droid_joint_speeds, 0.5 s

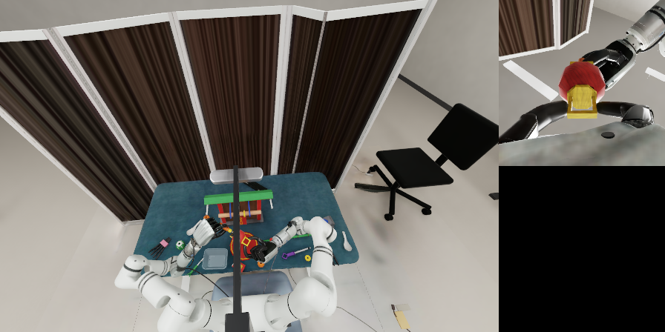R joints 62 -84 7 -59 -153 107 -98, 239 -5 399, 45 76 46, -82 56 -13, 30, tips 2 102 112, -9 126 137, -14 82 80, -29 82 69, -48 84 66. L joints -39 -72 -9 -100 118 102 16, 295 84 440, 22 -91 -36, 15 -33 93, 17, tips -5 100 107, 14 114 135, 14 82 76, 29 81 63, 47 85 58. Camera -106 -20 1255, 69 -2 -73, -7 -100 -4

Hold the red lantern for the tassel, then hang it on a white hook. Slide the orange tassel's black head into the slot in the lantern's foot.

[0.00, 0.00, 0.00, 0.00, 0.00, 0.00, 0.00, 1.00, 0.000, 0.000, 0.000, 0.000, 0.000, 0.000, 0.000, 0.000, 0.000, 0.000, 0.000, 0.000, 0.000, 0.000, 0.000, 0.00, -0.02, 0.00, 0.03, 0.00, 0.00, -0.01, 1.00, 0.000, 0.000, 0.000, 0.000, 0.000, 0.000, 0.000, 0.000, 0.000, 0.000, 0.000, 0.000, 0.000, 0.000, 0.000]
